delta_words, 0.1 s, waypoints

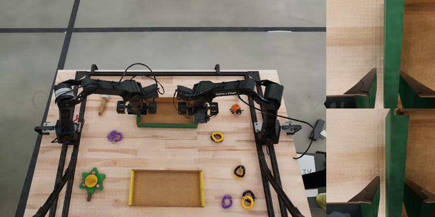R 151 1019 427, 0 100 0, -100 0 2, 21. L -135 1018 429, 0 100 0, 100 0 -2, 21. Camera 1047, -1 91 41, 100 1 0

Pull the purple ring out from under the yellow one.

R up 6 tipaway 0 open 14 L up 5 ccw 1 open 15
